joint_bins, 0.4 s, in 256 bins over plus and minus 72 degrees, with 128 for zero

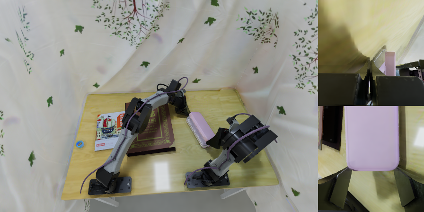R joints -60 95 41 -60 -52 -70, 170 -293 48, 56 62 -55, 21 -75 -63, 81. L joints -37 150 118 -29 40 -43, 369 -209 11, -9 -75 -66, -4 -66 75, 0. Camera -169 -17 908, 56 -1 -83, -6 -100 -3

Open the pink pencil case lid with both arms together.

128 131 130 123 127 126 236 128 128 128 128 128 128 0
